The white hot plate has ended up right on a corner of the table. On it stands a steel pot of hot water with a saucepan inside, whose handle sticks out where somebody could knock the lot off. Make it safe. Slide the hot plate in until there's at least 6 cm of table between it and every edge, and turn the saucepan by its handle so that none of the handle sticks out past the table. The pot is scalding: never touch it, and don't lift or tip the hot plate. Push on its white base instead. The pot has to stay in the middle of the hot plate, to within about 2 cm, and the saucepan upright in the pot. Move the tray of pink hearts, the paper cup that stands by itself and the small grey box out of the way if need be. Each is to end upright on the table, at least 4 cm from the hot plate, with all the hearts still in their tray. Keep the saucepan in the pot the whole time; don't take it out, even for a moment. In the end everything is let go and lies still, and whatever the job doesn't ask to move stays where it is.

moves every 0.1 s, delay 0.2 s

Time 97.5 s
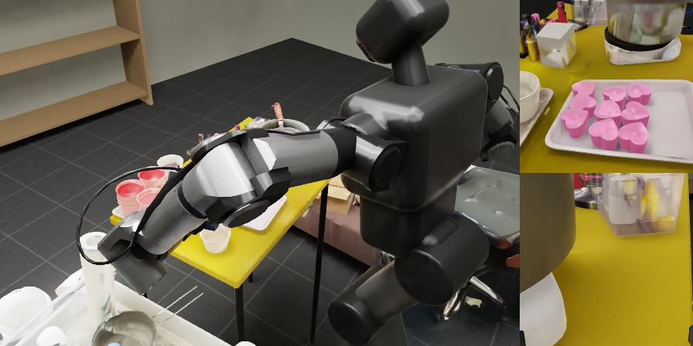C534 R539701580421529554556500583088e658664548 L462667475530524592595500469099e485602405

R494495499
R495495499
R497496499
R497496499
R497496499
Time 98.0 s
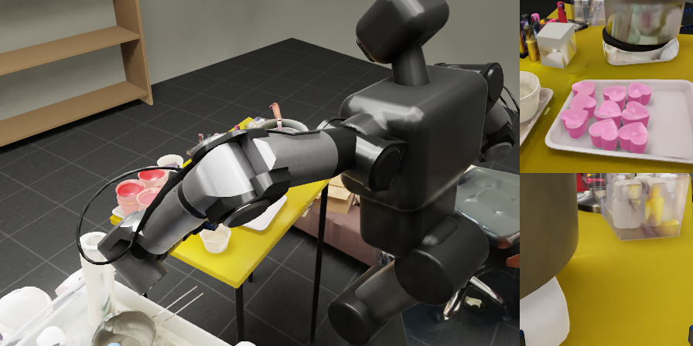C534 R538700580421528554556500583089e659663548 L462667475530524592595500469099e485602405

R497496499
R497496499
R497496499
R502497500
R507498500
R523497503
R533494504
R524496504
R528486504
R539473505
